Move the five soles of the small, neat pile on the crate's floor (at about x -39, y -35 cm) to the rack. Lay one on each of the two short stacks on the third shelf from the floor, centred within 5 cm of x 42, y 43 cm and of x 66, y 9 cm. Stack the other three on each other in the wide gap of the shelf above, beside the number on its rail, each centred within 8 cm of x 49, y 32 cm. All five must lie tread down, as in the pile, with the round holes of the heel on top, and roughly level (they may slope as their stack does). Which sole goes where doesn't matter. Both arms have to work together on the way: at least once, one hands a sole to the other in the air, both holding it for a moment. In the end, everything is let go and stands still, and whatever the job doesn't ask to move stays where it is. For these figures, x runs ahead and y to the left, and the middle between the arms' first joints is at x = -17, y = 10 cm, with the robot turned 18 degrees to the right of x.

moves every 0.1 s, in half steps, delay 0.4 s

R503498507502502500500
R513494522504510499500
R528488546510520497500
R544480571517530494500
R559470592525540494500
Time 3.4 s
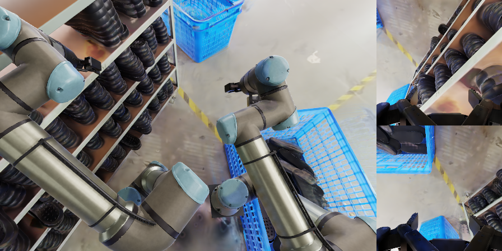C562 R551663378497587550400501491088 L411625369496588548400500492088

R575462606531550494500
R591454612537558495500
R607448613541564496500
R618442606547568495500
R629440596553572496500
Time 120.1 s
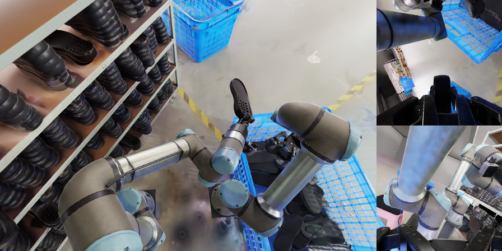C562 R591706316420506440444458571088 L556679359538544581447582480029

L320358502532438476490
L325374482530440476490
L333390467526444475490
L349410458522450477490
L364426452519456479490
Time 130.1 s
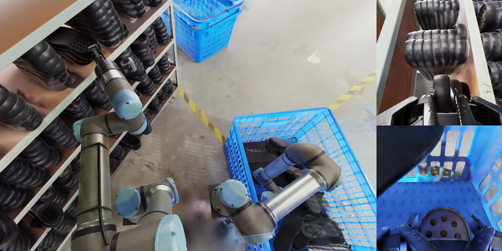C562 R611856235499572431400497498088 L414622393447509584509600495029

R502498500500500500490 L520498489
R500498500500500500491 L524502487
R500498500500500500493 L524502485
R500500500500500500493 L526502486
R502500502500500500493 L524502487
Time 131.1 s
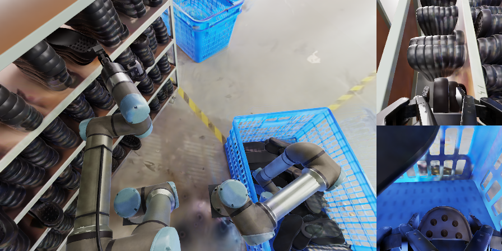C562 R611856235502573431400500498085 L420621390446508584508600496050

R498496502498502500490 L515500492
R498492502 L518498490
R498492502496502499490 L515498492
R496494499 L513498492
R494488501492500499490 L511486494
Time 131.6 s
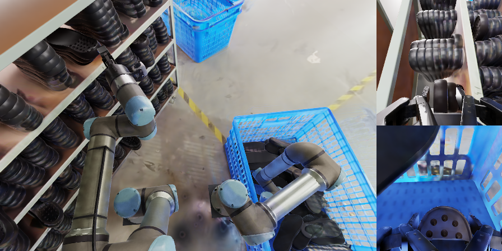C562 R611856235501573431400500498085 L424621387446508584508600496050

R490480501490502499490 L507476497
R490484501492502499490 L502478498
R492480499492502499490 L502480498
R492476501490502501490 L504476499
R494480501490502501490 L504478499
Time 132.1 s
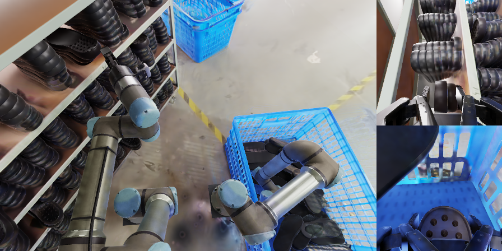C562 R611854236502570429400501499085 L427619385447508584508600495050

R494492499 L502490498
hold
R496500497
hold
hold
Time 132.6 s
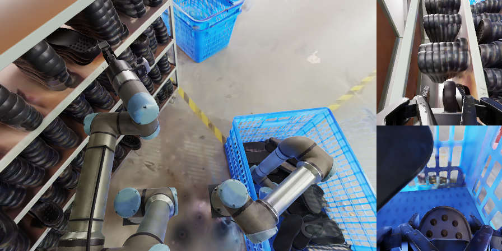C562 R610850236501566425400502501085 L428614385447508584508600496050

hold
R498496500
R494486501495500505490
R489472504491502509490
R486456510484506514490
R486442514478508515490
R487428518473508518490
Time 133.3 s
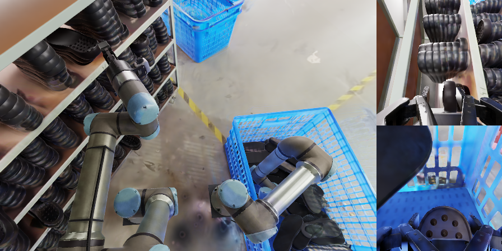C562 R609849236500565424400501501085 L428614385447508584508600495050

R490416525469506518490
R493408531465506519490
R498402538459506516490
R506398543458506514490
R511400550458502510490
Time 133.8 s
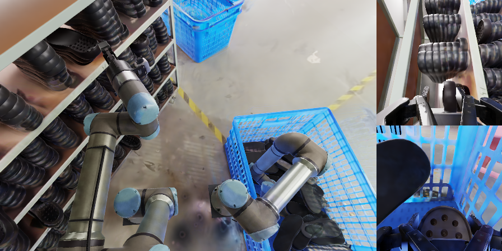C562 R606837239490552415401490506085 L428614385447508584508600495050

R515406553460500508490
R515416553465498507490
R515430549469500506490
R512448540477498503490
R508470525486500502490
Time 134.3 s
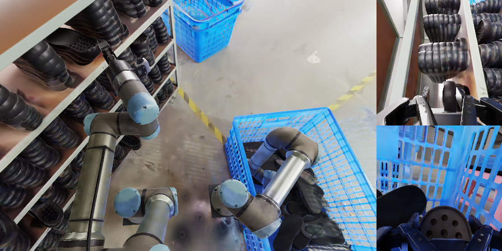C562 R607814248483520404403482514085 L428614385447508584508600495050

R504486511494500501490
R501496504
hold
hold
hold
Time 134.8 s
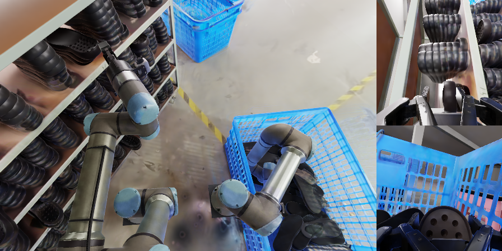C562 R610801257483501401403482516085 L428614385447508584508600495050

R499492508
R492468527500508502490
R484432556501518504490
R471396587503528507490
R458364607503536507490
R446338621503540507490
R432316630505544509490
R422304632507546509490
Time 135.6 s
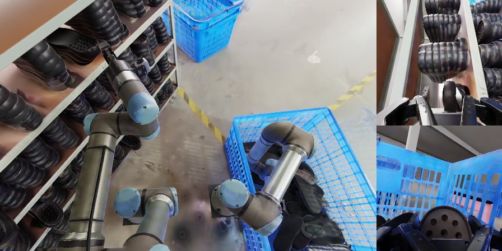C562 R608793264476500403405480524085 L428614385447508584508600495050

R412300629507548509490
R410306618507546507490
R412316606509544507490
R418336589509540505490
R429364570507534505490
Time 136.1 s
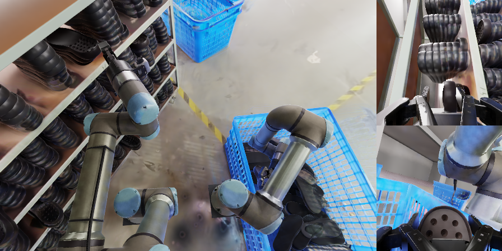C562 R593754292445500416419473553085 L428614385447508584508600495050

R444398550504524503490
R465438529504514503490
R486472512502506500490
R498492502
hold
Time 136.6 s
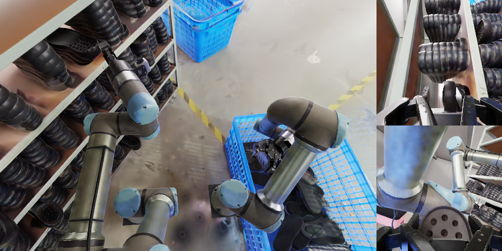C562 R575716314422500438442466574085 L428614385447508584508600495050

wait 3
L511506506498504500500
L542522518492512499500
L590546533486526502500
L641572545477540503500
L688598542471552506500
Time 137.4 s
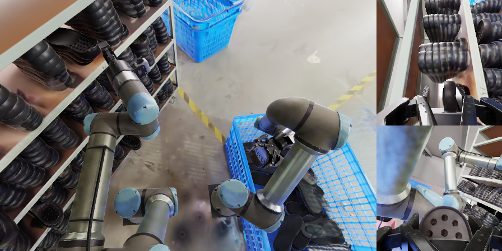C562 R572711316419501442445465576085 L428614385447509584508600495050

L730620528466562509500
L765636498464570513500
L789650462461576517500
L687598463474548510500
L686604434476550513500
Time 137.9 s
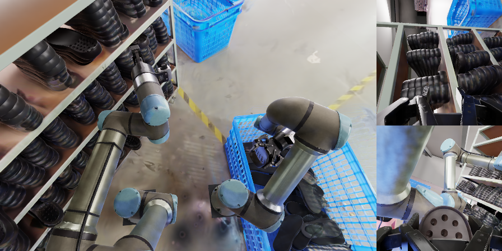C562 R572711316419501442445465576085 L456628393471521593503598479050

L710622393473560516500
L686610402476554515500
L663606380478550515500
L666618345475556519500
L646602362479550517500
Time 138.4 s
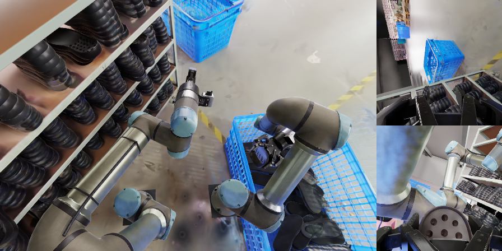C562 R572711316419501442445465576085 L508655384513543589478589460050

L616594357481546517500
L605600336481546517500
L623624284478560523500
L582602314483548520500
L551576356488536514500
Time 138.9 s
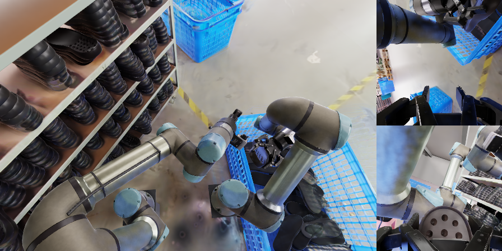C562 R572711316419501442445465576085 L547680354540561568449577461050

L528548409493522509500
L510522461497510504500
L501508492
L498504500
hold
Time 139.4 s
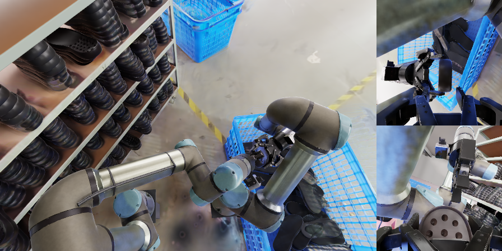C562 R572711316419501442445465576085 L567701315551575542428564474050

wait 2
L513520510
L536558530
L545574537
L529550524
L509514507
hold
